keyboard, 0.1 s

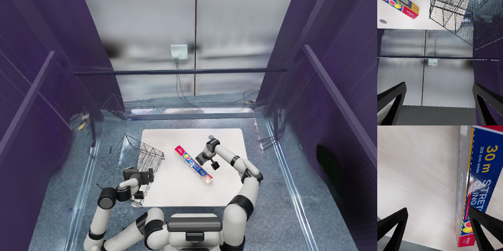R 86 1234 569, -11 98 14, -78 0 -62, 82. L -245 913 372, 0 62 78, -100 1 -1, 90. Camera 1323, -1 82 57, 100 2 0

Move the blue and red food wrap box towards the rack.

R> a5 r1 s1 L> x1
